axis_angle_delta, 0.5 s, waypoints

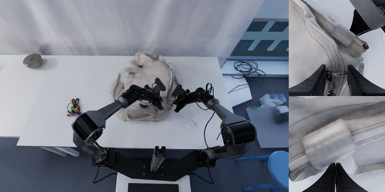R 298 -130 108, 25 45 -86, 86 -52 -2, 0. L 282 -32 185, 32 -52 -79, -87 -50 -2, 27. Camera -148 43 945, 51 1 -86, 1 -100 -1

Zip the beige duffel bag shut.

right position: 0.0 0.0 0.0; rotation: 0.20 -0.89 0.41 0.1
left position: -1.0 0.1 -0.7; rotation: 0.51 0.75 -0.43 2.6; gripper: 0.0
